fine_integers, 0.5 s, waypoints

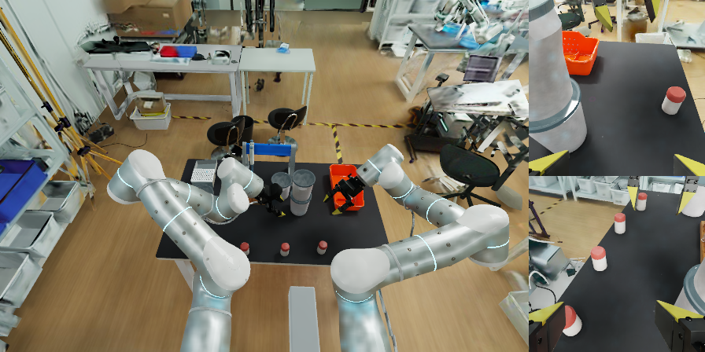R 659 -236 218, -35 67 -65, 92 39 -8, 75. L 657 -6 202, 4 -65 -76, -100 -7 1, 76. Camera -98 51 1269, 67 2 -75, 4 -100 0
65919,-23570,21760,-13271,-19229,-5057,7537,65671,-634,20168,18787,-17417,6852,7578

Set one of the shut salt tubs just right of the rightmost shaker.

77076,-20954,27677,-17729,-18830,-5855,7638,76933,-1748,28352,18711,-18697,5975,7612
